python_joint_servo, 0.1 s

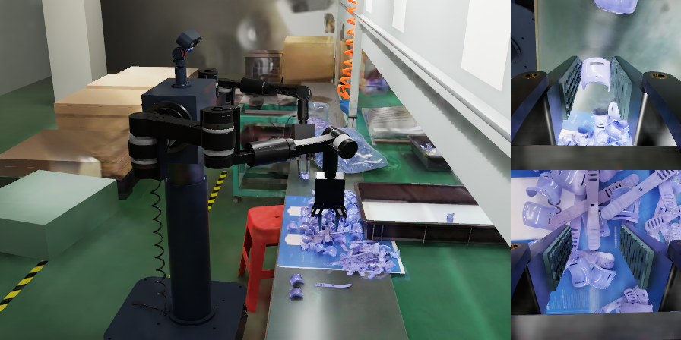R joints -1 67 -59 101 80 -56, 569 -159 77, 2 25 -97, 100 0 2, 43. L joints 5 6 -92 69 -79 65, 462 421 54, 6 -38 -92, 94 33 -8, 27. Torso joints 81. Base. Camera 539 -1769 856, -12 93 -34, 99 13 0
right.servo_j([-0.014, 1.162, -1.023, 1.761, 1.396, -0.978])
right.gripper.move(0.043)
left.servo_j([0.086, 0.097, -1.609, 1.196, -1.378, 1.133])
left.gripper.move(0.027)
torso.move(0.081)
base.move(0.000, 0.000, 0.000)

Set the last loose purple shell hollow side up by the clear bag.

right.servo_j([-0.011, 1.194, -0.980, 1.755, 1.427, -0.977])
right.gripper.move(0.029)
left.gripper.move(0.021)
base.move(0.000, 0.000, -0.001)
